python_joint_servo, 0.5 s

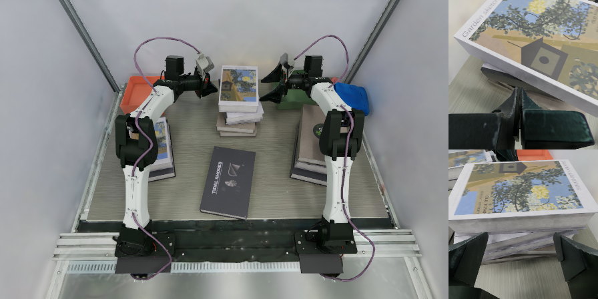R joints 1 143 124 -14 -80 -32, 567 -134 170, 13 99 -9, 99 -13 -1, 93. L joints -12 134 117 -14 49 26, 576 66 165, 39 -86 -33, -91 -41 -2, 0. Camera -112 24 853, 50 1 -87, -1 -100 -2
right.servo_j([0.011, 2.489, 2.158, -0.244, -1.403, -0.563])
right.gripper.move(0.093)
left.servo_j([-0.218, 2.345, 2.041, -0.238, 0.864, 0.461])
left.gripper.move(0.000)

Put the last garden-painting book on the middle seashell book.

right.servo_j([0.073, 2.483, 2.138, -0.186, -1.398, -0.555])
left.servo_j([-0.287, 2.354, 2.057, -0.214, 0.880, 0.419])
